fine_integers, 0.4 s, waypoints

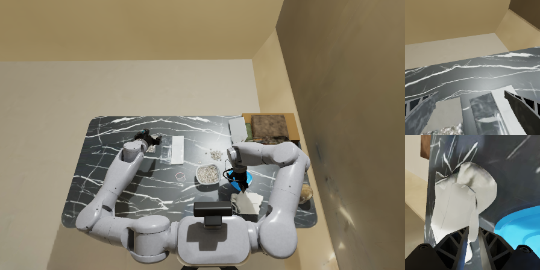R 253 -188 49, -55 -17 -82, 78 24 -58, 9. L 552 310 169, 77 -19 -61, -24 -97 0, 83. Camera -40 25 1238, 48 1 -88, -1 -100 -1
25349,-18809,4915,-16037,-21610,6913,929,55221,31047,16860,27078,-3306,13319,8260

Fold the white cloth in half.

25502,-18847,4220,-16070,-21686,6895,0,55222,31047,16861,27078,-3306,13319,8260
